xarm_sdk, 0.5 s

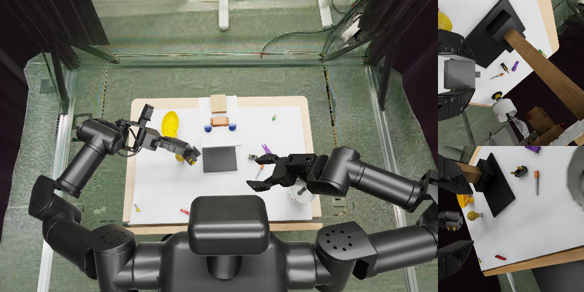R 301 -117 213, 20 63 -75, -90 43 11, 81. L 406 116 176, -10 -85 -52, -65 -34 68, 48. Camera 3 16 1334, 34 -1 -94, -2 -100 1
right.set_servo_cartesian([301.0, -116.9, 213.0, 171.5, 40.4, -120.9])
right.set_gripper_position(636)
left.set_servo_cartesian([406.2, 115.9, 176.4, 127.3, -31.4, -28.3])
left.set_gripper_position(377)

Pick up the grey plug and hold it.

right.set_servo_cartesian([301.1, -116.4, 211.2, 171.5, 40.3, -120.9])
left.set_servo_cartesian([384.1, 61.9, 192.8, 112.0, -23.7, -13.8])
left.set_gripper_position(269)
